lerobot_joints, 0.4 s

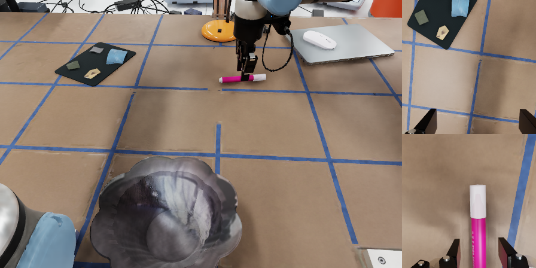R joints 106 -57 93 -127 -91 96, 595 -65 28, 0 0 -100, -98 -18 0, 44. L joints -89 -92 -89 -91 91 -7, 503 259 327, -3 2 -100, 14 -99 -3, 88. Camera -68 11 481, 68 5 -73, 6 -100 -1
{"right_j1.pos": 106.4, "right_j2.pos": -56.5, "right_j3.pos": 92.6, "right_j4.pos": -127.3, "right_j5.pos": -90.6, "right_j6.pos": 96.3, "right_grip.pos": 51, "left_j1.pos": -89.0, "left_j2.pos": -92.3, "left_j3.pos": -88.8, "left_j4.pos": -91.2, "left_j5.pos": 91.0, "left_j6.pos": -7.5, "left_grip.pos": 100}

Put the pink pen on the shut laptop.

{"right_j1.pos": 106.5, "right_j2.pos": -55.7, "right_j3.pos": 93.0, "right_j4.pos": -128.5, "right_j5.pos": -90.6, "right_j6.pos": 96.5, "right_grip.pos": 50, "left_j1.pos": -89.0, "left_j2.pos": -92.3, "left_j3.pos": -88.8, "left_j4.pos": -91.2, "left_j5.pos": 91.0, "left_j6.pos": -7.5, "left_grip.pos": 100}
